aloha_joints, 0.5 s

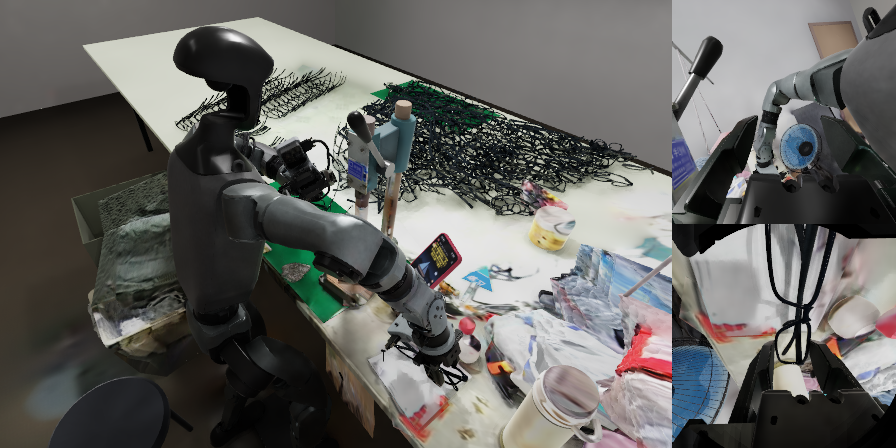R joints 83 -115 -44 3 2 2 23, 186 -409 45, 22 -29 -93, 97 17 17, 36. L joints -65 34 -74 -16 -51 -36 -31, 107 -107 287, -45 -77 44, -88 30 -38, 71. Camera -157 -570 665, 43 62 -65, 82 -57 0
[-1.140, 0.593, -1.298, -0.274, -0.899, -0.637, -0.542, 0.86, 1.453, -2.007, -0.769, 0.050, 0.033, 0.035, 0.403, 0.44]

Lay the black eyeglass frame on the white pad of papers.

[-1.140, 0.593, -1.298, -0.274, -0.899, -0.637, -0.542, 0.88, 1.518, -2.091, -0.747, 0.108, 0.086, 0.035, 0.325, 0.73]
